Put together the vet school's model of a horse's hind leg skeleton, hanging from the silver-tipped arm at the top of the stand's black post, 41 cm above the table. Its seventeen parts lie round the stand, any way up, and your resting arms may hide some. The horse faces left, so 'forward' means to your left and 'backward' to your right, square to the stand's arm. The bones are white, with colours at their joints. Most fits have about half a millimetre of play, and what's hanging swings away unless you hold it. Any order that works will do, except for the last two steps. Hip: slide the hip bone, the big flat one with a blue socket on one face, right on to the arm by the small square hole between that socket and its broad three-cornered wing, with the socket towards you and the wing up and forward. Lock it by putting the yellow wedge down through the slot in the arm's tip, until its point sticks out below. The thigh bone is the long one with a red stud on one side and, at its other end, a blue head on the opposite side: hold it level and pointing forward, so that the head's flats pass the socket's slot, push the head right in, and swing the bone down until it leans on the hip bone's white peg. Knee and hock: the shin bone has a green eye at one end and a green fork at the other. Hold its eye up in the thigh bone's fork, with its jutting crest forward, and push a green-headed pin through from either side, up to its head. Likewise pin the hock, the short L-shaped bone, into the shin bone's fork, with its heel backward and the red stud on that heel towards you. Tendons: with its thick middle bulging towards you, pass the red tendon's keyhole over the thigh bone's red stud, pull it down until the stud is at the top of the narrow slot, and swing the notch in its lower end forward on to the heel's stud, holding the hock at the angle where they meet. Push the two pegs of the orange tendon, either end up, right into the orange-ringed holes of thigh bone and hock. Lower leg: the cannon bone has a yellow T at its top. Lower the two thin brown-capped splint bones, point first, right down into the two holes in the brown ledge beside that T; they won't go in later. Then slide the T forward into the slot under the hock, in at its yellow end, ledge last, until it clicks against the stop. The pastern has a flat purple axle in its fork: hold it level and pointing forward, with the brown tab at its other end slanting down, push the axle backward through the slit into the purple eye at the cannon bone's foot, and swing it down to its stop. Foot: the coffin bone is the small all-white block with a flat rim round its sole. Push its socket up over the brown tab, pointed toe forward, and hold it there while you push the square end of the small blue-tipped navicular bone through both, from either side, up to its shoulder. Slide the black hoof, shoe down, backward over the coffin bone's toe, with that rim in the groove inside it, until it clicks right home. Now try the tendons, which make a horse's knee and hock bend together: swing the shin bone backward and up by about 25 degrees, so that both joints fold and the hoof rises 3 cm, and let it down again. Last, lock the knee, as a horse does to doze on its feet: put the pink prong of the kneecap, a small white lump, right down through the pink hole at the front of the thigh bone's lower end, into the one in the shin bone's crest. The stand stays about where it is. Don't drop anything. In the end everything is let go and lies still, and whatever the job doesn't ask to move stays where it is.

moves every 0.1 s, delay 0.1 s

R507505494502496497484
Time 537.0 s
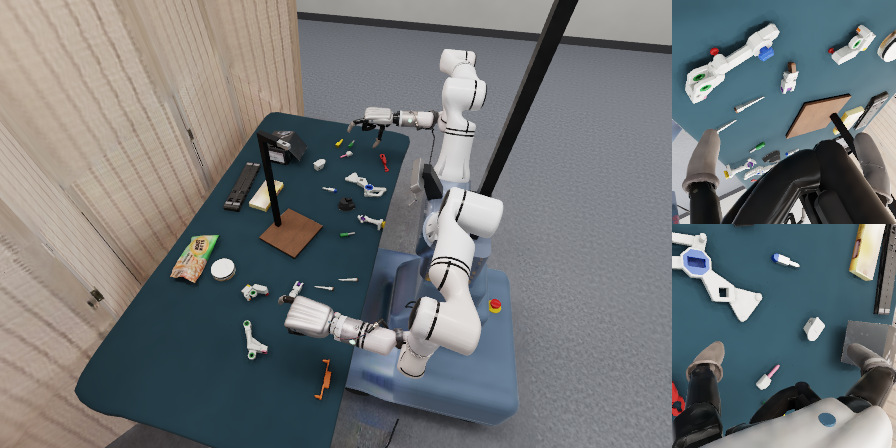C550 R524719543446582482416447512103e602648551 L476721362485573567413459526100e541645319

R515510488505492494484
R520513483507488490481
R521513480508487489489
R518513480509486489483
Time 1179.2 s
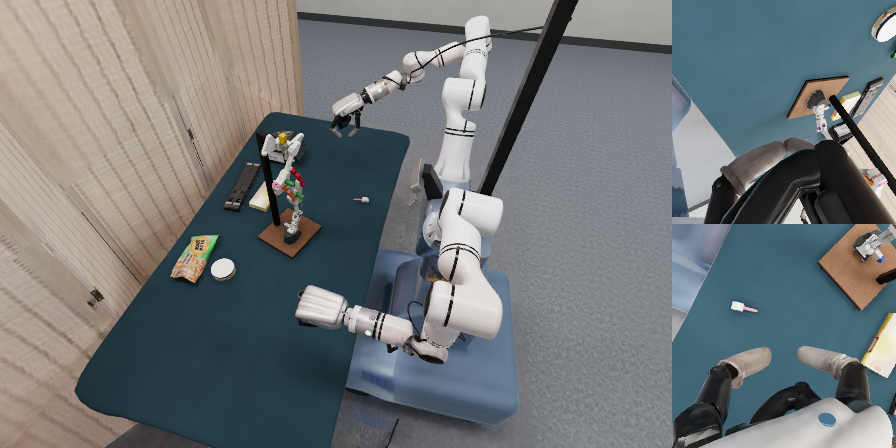C550 R508698517492592462403484481023e614634546 L484707360485573567413458525000e544631319

R530509514500502517500e557569461
R528507518498508517500e549564450
R525507525500513515500
R522506528498516512500
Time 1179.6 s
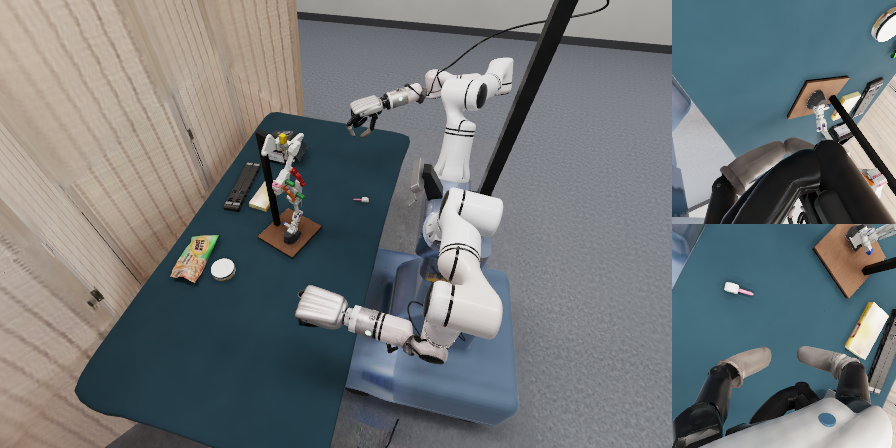C550 R519701523469588465409461484023e634658532 L484707360485573567413458525000e544631319

R521506532500517510500
R522506534502518508500
R519505528502515505500
R516505522501511503500
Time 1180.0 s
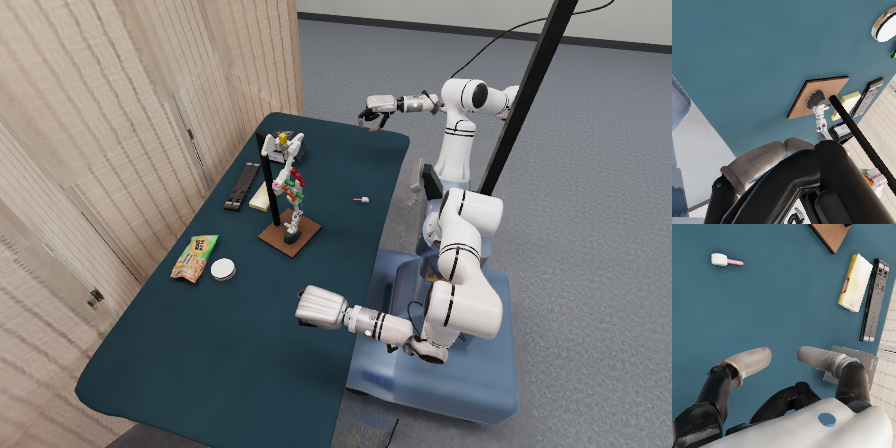C550 R527703536450583475414450504023e642670514 L484707360485573567413458525000e544631319

R511504514501507502500
R507503510501505501500
R503501505
R502501503
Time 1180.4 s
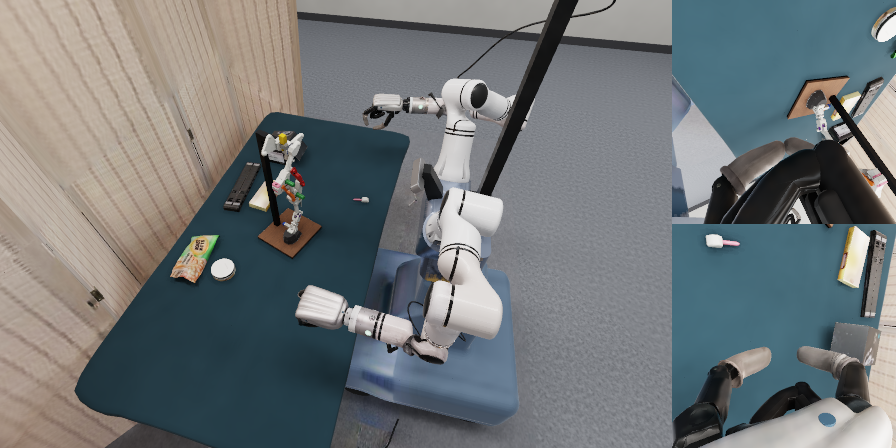C550 R531704541446582481416447511023e644672507 L484707360485573567413458525000e544631319

R501501501
R501501501
R501501501
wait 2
L500505515501505499514
L500510531503510499506
L503513547503515498500
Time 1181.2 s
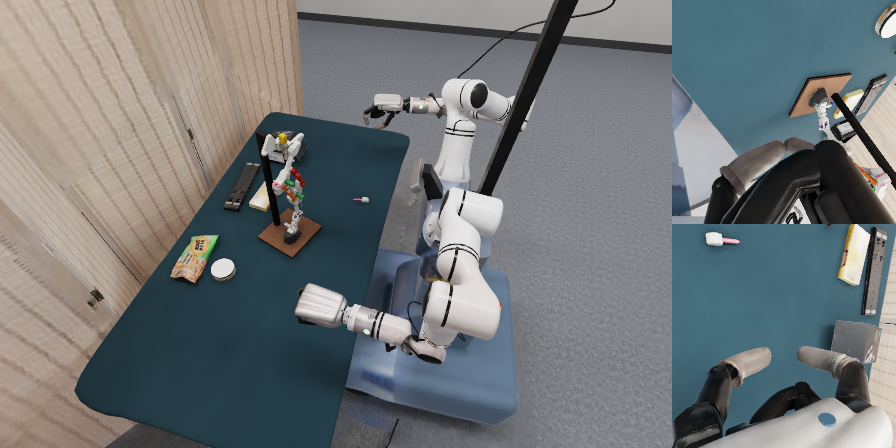C550 R531704541446582482416447511023e644672507 L484707362486572568413459527001e543631319

L504513554503517498500
L506512557503518499507
L507512557502518499507
L510510557501519499505
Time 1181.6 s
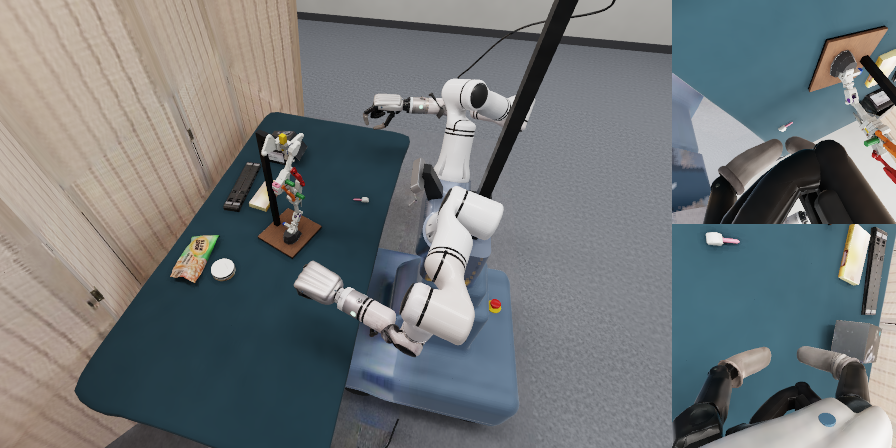C550 R531704541446582482416447511023e644672507 L486713385506569572421459546004e535638322

L511509557500519500505
L513508557500518500507
L515507557499518500506
L516506557498518501507
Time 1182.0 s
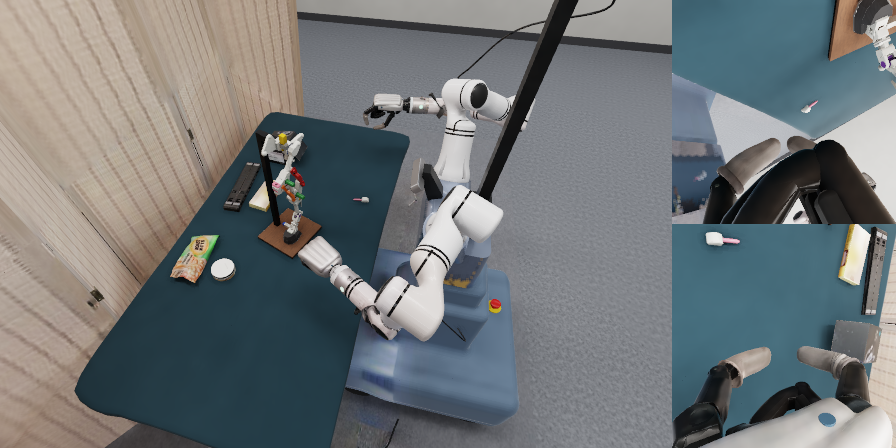C550 R531704541446582482416447511023e644672507 L490717407524569568435460565007e526643328

L517505557498518501506e479511520
L518505557498517501507e479510522
L518505556497517502506
L519505556496516503507
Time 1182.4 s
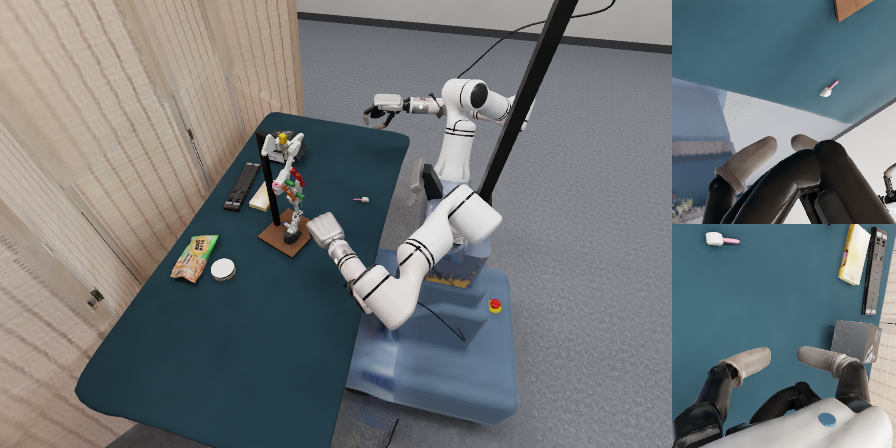C550 R531704541446582482416447511023e644672507 L497720429538572557453462580012e517647336

L518505556495516504506
L519506557495515503507
L518506557494515504506
L519507556494514504508
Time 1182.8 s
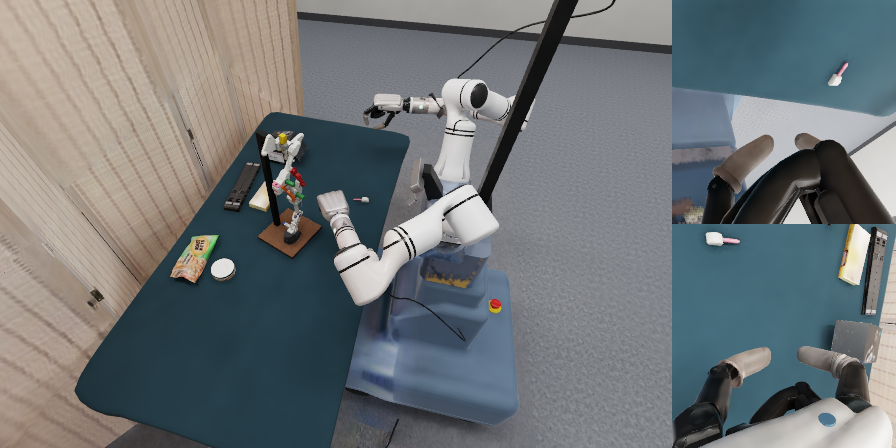C550 R531704541446582482416447511023e644672507 L504722451545578543473466590018e507649351

L519507556493513505506
L519510555492512506507
L519512556492512506506
L520516554491510505508e498508555
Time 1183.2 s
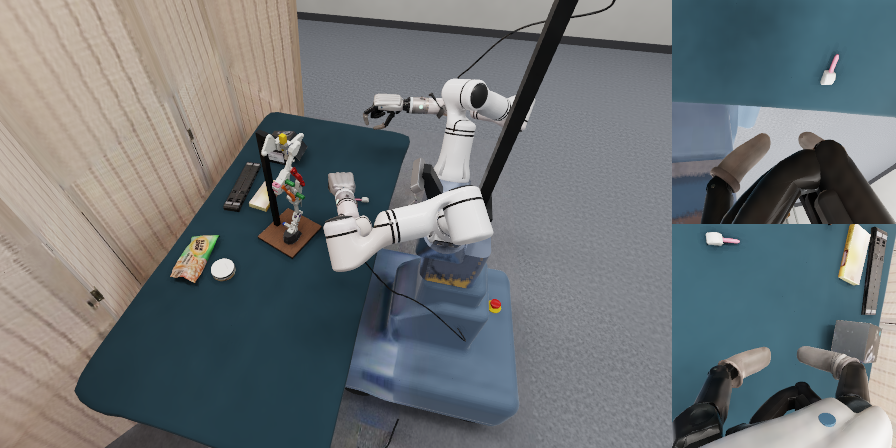C550 R531704541446582482416447511023e644672507 L510726473544586526492475597023e502650371

L521519553490509506506e504508558
L524525549490508504500
L525529546489507505500
L523531535489505505500
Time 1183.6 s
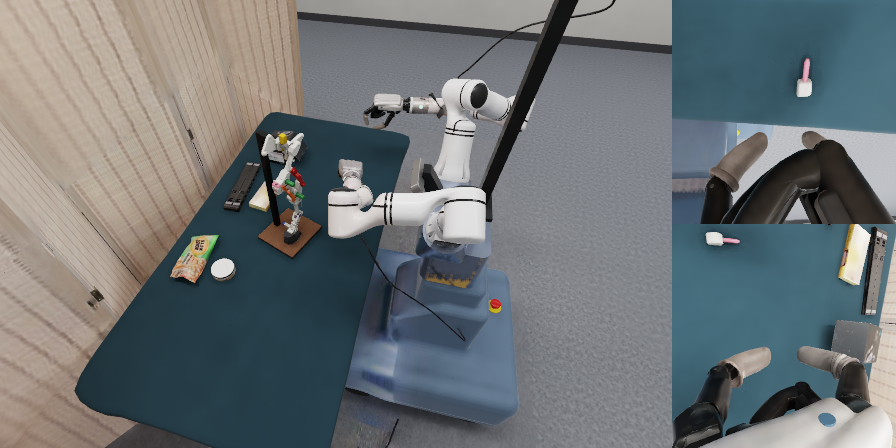C550 R531704541446582482416447511023e644672507 L517735493538592509505489599027e504653393

L523529527491504504500
L514526513495502502500
L508522504
L503519499
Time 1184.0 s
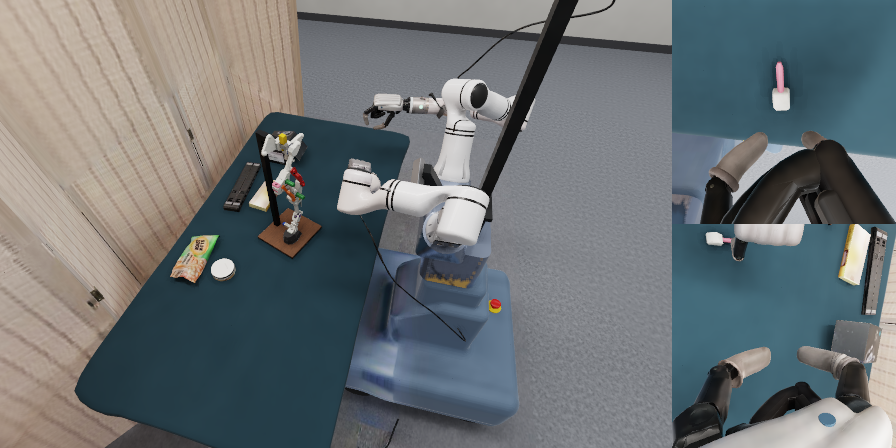C550 R531704541446582482416447511023e644672507 L524746502534594498510499600027e511656410

L502516499
L502511500
L501507500
L500503500
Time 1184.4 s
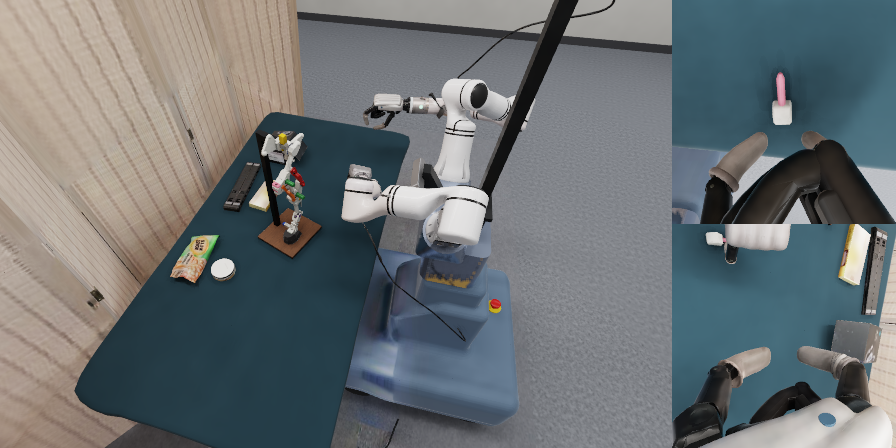C550 R531704541446582482416447511023e644672507 L524751502534594498510499600027e512662409

hold
hold
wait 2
L501507500
L503513500499499500500
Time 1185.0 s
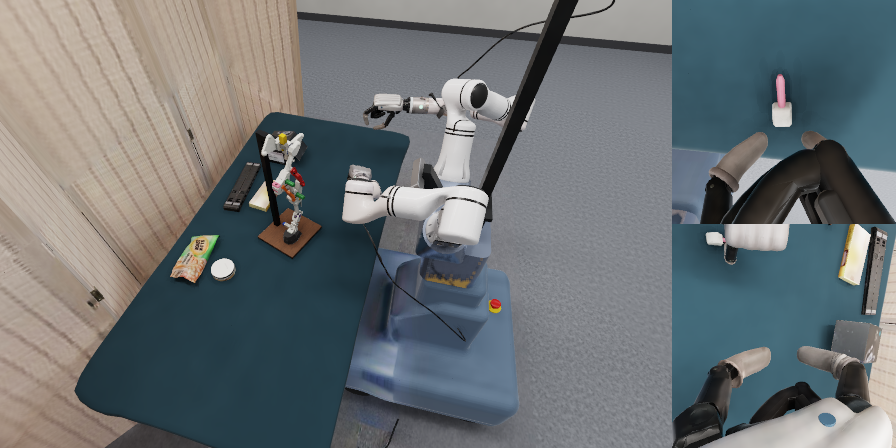C550 R531704541446582482416447511023e644672507 L524752502534594498509499600027e513663409

L505517498
L505517499500499500500
L505516499
L505514500
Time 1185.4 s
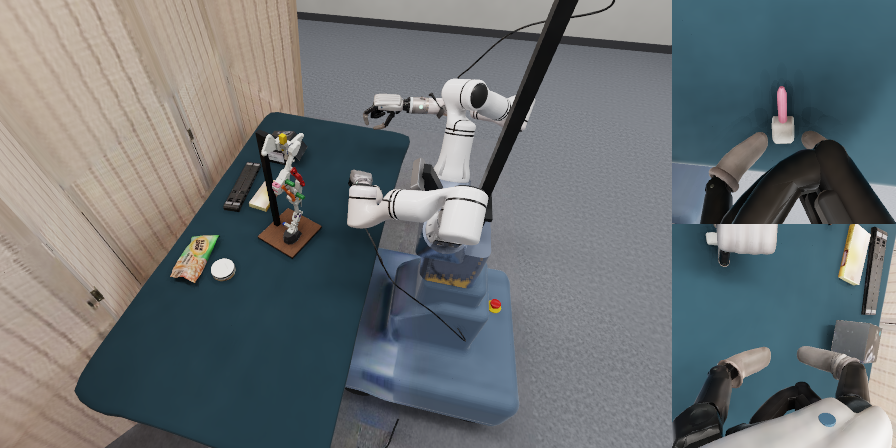C550 R531704541446582482416447511023e644672507 L526758502534594498508500600027e515668410

L503508500500500500493
L501503500500500500493
hold
hold
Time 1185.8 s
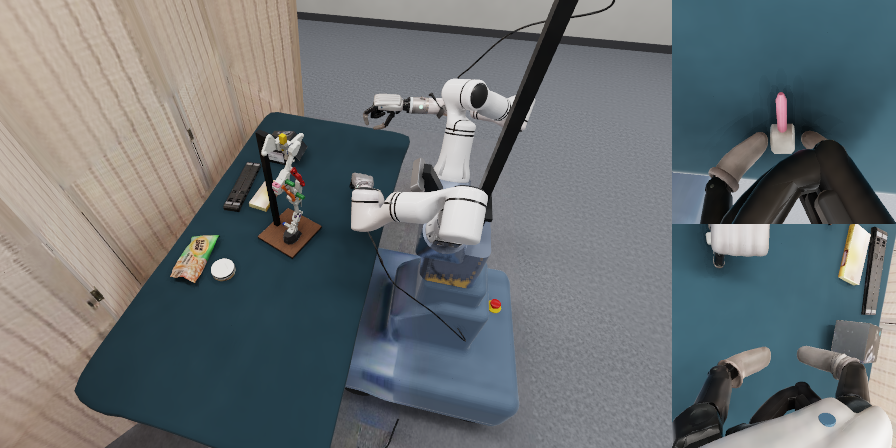C550 R531704541446582482416447511023e644672507 L527761502535594498508500600027e517671410

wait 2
L500501500
L500502500
L500502500500500500477e501498504
L500501500500500500477e501497504
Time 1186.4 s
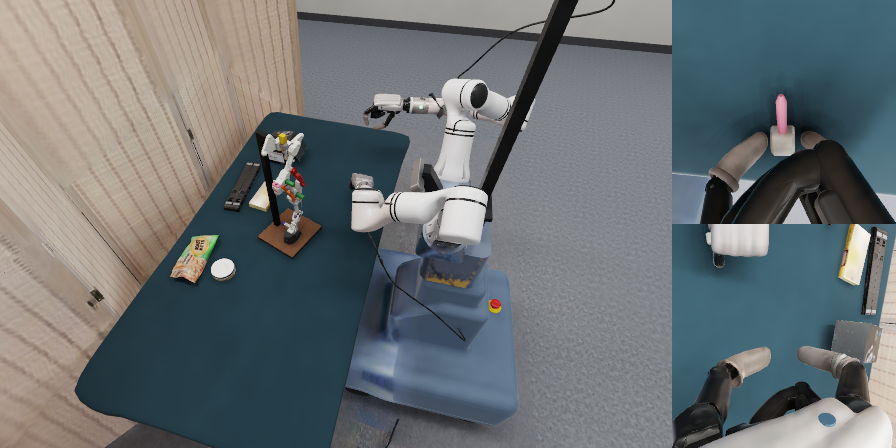C550 R531704541446582482416447511023e644672507 L527762502535594498508499600021e517671410

L500500500500500501489
L499500500500500501489
L501500500500500500489
L500494500
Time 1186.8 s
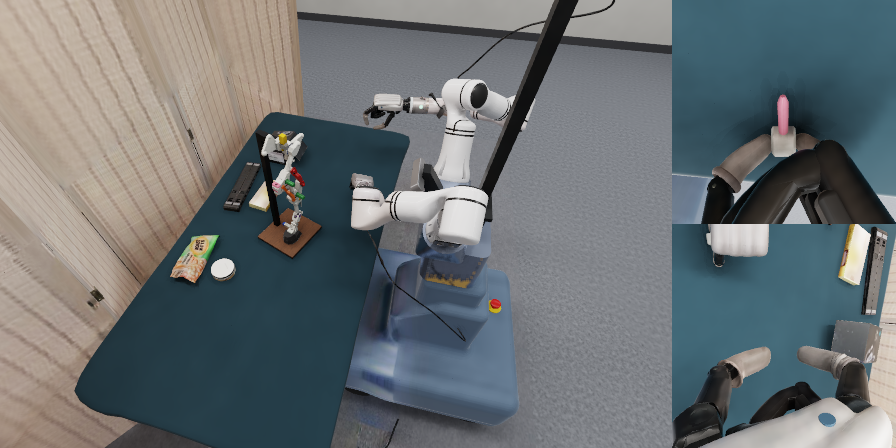C550 R531704541446582482416447511023e644672507 L527762502535594498507499600016e517670411

L500488500
L500471501
L499458501
L497470501
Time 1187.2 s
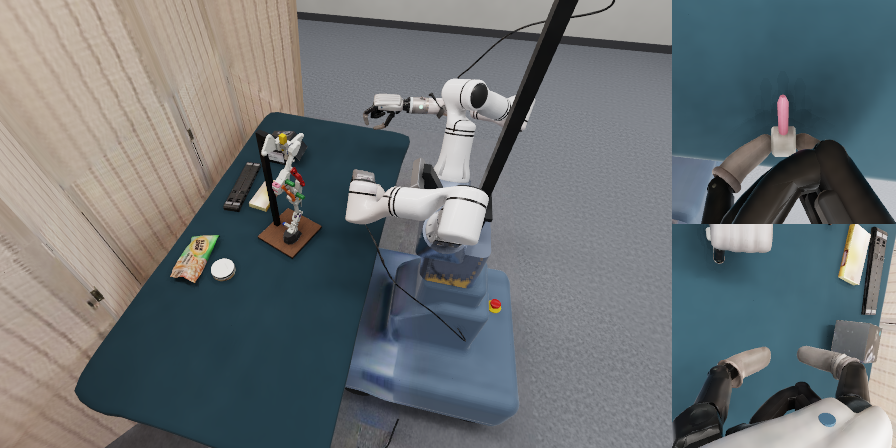C550 R531704541446582482416447511023e644672507 L527754501535594497508500600016e514664411

L497490501
hold
hold
hold
